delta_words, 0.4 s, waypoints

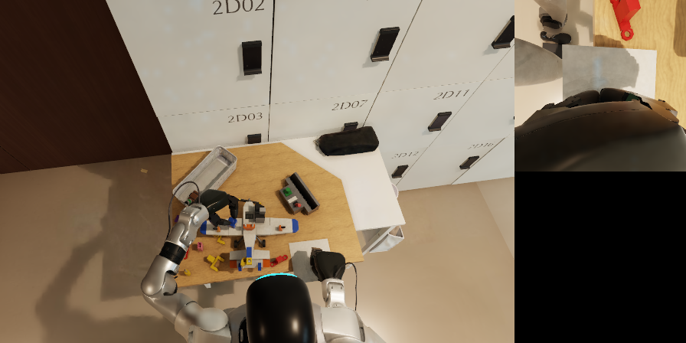R 173 1067 234, -36 92 14, -13 -20 97, 0, tips -27 81 126, -24 86 121, -56 43 54. L -84 963 349, 42 86 -29, 56 1 83, 13, tips 6 74 128, 2 92 130, 43 42 58. Camera 1115, 0 88 47, 100 0 0

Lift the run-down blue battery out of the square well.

R right 0 tipaway 0t500500500i500501500 L left 8 down 17 away 1 tipaway 1 cw 1 close 13i500500500
